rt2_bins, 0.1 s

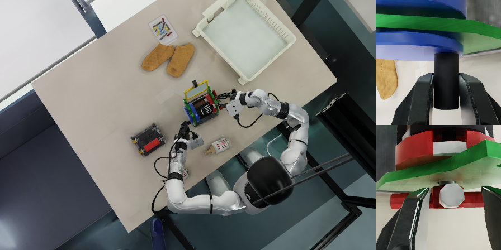R 348 -68 120, 46 61 -64, 84 -8 54, 33. L 352 99 70, 63 -63 -45, -54 5 -84, 17. Camera 188 191 1474, 11 -7 -99, -55 -84 0

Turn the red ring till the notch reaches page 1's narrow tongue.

0 127 128 129 128 128 128 147 128 128 128 128 128 128 221
